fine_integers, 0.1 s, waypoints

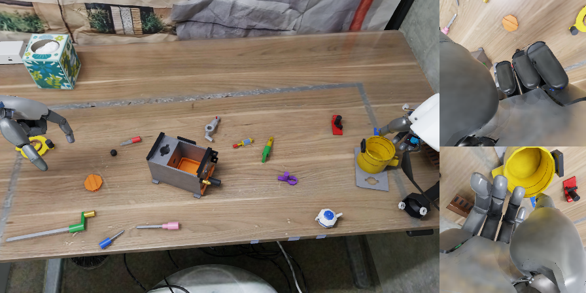R 549 -479 101, 54 40 -74, 32 -91 -26, 27, tips -73 144 235, -74 182 232, -92 134 186, -105 129 162, -107 127 139. L 459 323 208, -45 -13 -88, 89 -18 -42, 91, tips -84 109 216, -86 220 218, -36 153 135, -15 153 131, 1 157 123. Camera 23 -17 876, 55 -3 -84, -5 -100 0
54904,-47923,10148,-26164,-3244,-8915,2690,-7291,14448,23455,-7387,18156,23169,-9181,13395,18582,-10506,12929,16244,-10731,12734,13895,45864,32272,20791,-21807,-18652,6516,9089,-8425,10867,21638,-8647,22021,21774,-3559,15306,13497,-1510,15350,13066,121,15726,12313

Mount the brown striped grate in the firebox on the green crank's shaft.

54591,-53915,10148,-27150,-2894,-9530,2993,-7296,14463,23448,-7392,18130,23158,-9181,13395,18582,-10504,12928,16242,-10731,12734,13895,45762,32183,20877,-21855,-18649,6497,9342,-8417,10893,21647,-8594,21897,21812,-3560,15307,13494,-1510,15350,13066,121,15723,12316
